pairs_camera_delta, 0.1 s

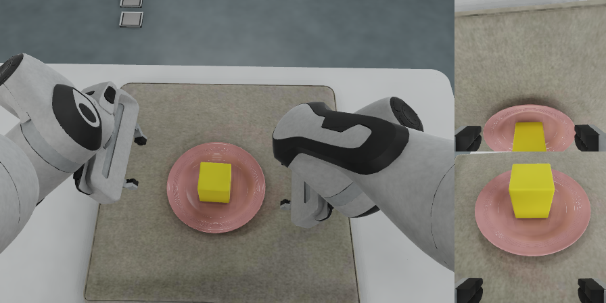R 114 59 815, -48 38 79, 8 -88 48, 78. L -169 18 790, 46 44 77, 8 -88 46, 78. Camera 868, 0 -47 -88

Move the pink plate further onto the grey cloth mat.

R: position x=-4 y=+0 z=+3 rotation rx=+0.6 ry=-0.5 rz=-0.1 | L: position x=-6 y=-2 z=-2 rotation rx=-0.4 ry=+1.3 rz=-0.7
